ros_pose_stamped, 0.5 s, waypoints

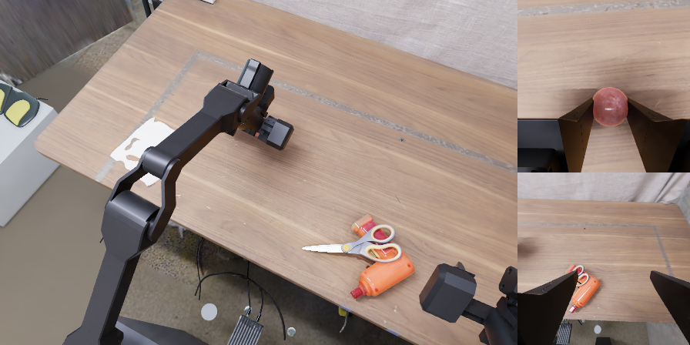R 356 -245 283, 75 0 -66, 2 -100 2, 86. L 589 215 44, 47 -3 -88, -8 -100 0, 33. Camera 152 2 771, 40 20 -90, 44 -90 0
right_pose: {position: {x: 0.3562, y: -0.2452, z: 0.2833}, orientation: {x: 0.910, y: 0.012, z: 0.413, w: 0.005}}
right_gripper: {position: 0.0860}
left_pose: {position: {x: 0.5892, y: 0.2146, z: 0.0439}, orientation: {x: 0.969, y: -0.038, z: 0.244, w: 0.007}}
left_gripper: {position: 0.0335}

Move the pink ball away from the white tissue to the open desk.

right_pose: {position: {x: 0.3562, y: -0.2452, z: 0.2839}, orientation: {x: 0.910, y: 0.012, z: 0.414, w: 0.005}}
left_pose: {position: {x: 0.5897, y: 0.2190, z: 0.0407}, orientation: {x: 0.969, y: -0.032, z: 0.247, w: 0.006}}
left_gripper: {position: 0.0302}
